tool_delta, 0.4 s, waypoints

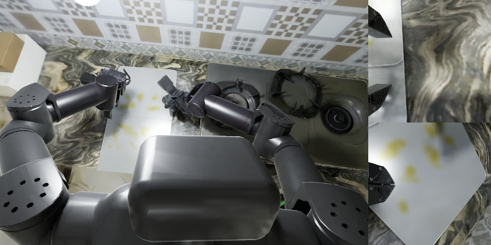R -95 918 388, -42 81 40, 69 0 73, 0. L -359 916 317, -31 91 -29, 15 35 93, 76. Camera 959, 0 96 28, 100 0 0

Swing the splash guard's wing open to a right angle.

R491499510499499501500 L499500500500500500499
